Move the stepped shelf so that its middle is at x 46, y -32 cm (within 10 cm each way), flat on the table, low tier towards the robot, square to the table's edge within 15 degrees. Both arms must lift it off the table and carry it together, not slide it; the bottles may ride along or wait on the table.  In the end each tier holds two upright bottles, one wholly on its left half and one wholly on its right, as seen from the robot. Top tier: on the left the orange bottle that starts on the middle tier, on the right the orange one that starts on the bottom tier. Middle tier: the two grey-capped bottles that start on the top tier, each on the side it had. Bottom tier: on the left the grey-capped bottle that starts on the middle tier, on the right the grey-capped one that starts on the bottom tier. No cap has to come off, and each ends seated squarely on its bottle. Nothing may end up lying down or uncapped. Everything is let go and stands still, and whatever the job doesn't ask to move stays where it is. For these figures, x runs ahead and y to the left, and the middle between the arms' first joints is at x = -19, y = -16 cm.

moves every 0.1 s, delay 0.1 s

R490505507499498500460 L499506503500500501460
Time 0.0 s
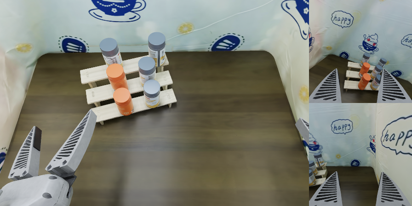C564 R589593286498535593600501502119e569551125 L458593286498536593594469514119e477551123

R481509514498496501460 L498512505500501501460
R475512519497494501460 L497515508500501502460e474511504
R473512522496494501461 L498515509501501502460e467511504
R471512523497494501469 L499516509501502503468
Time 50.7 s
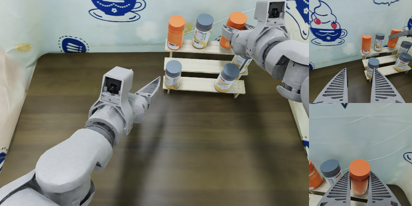C564 R564616373496551586600500505054e567589221 L495618329525550583596501471072e436587187

R502505504
R501504502
R500504501
R500506501
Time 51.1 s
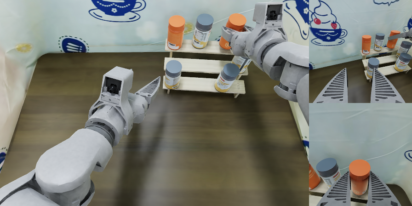C564 R564619375496551586600500504054e567588222 L495618329525550583596501471072e436587187

R500508500
R500508500
R500508499
R500506499500500500520
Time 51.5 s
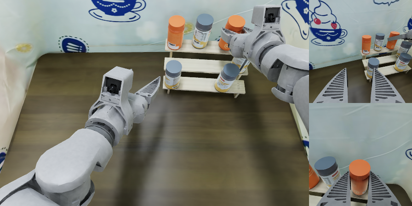C564 R565621375496551586600500504054e567589221 L495618329525550583596501471072e436587187

R500504499500500500520
R500502500501500500515
hold
R501503499
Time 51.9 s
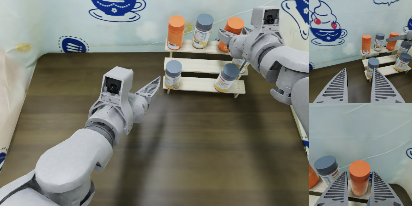C564 R564622375496551586600500504071e567589221 L495618329525550583596501471072e436587187

hold
hold
hold
hold
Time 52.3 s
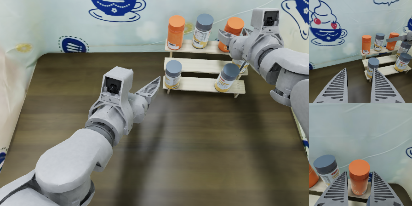C564 R565622375496551586600500504071e568589220 L495618329525550583596501471072e436587187

hold
R500494491
R500489482
R500485471
R500483465
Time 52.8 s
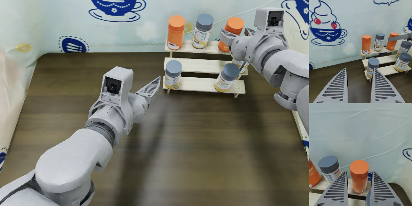C564 R565619371496550587600500504071e567590217 L495618329525550583596501471072e436587187

R489484469498499500505
R478486474497499500505
R483491486
R480495496498499501500
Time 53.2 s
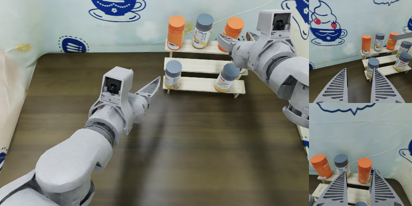C564 R560612360495551586600500506075e565591211 L495618329525550583596501471072e436587187

R476497500498498500500
R473495502
R483496502498499500500
R486498505
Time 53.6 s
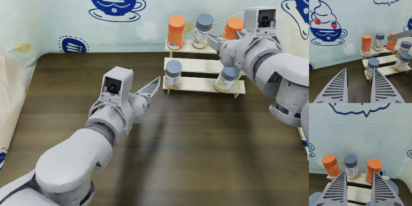C564 R551611360493553584600501508075e561589213 L495618329525550583596501471072e436587187

R488499507
R489499507499499499500
R491497507e503498509
R493498505e504499508
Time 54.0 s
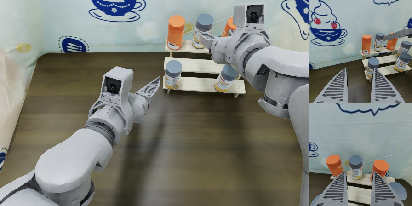C564 R547611361492555583600501509075e559588215 L495618329525550583596501471072e436587187

R496499504
R495498504
R494497505500499501500
R493497505
